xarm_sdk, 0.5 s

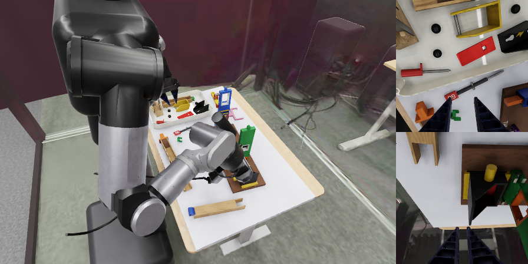R 327 -248 118, 47 -6 -88, 9 100 -2, 12. L 197 234 128, 24 -5 -97, 95 -18 24, 30. Camera -19 -605 821, 26 64 -72, 92 -38 0
right.set_servo_cartesian([326.6, -247.7, 117.7, -178.8, 28.1, 175.4])
right.set_gripper_position(99)
left.set_servo_cartesian([196.8, 233.6, 127.9, 166.1, 0.4, 79.1])
left.set_gripper_position(247)

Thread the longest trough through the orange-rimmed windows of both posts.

right.set_servo_cartesian([314.1, -269.2, 141.9, -174.3, 27.4, 185.6])
right.set_gripper_position(97)
left.set_servo_cartesian([158.3, 199.8, 98.0, 171.5, 4.9, 84.6])
left.set_gripper_position(256)
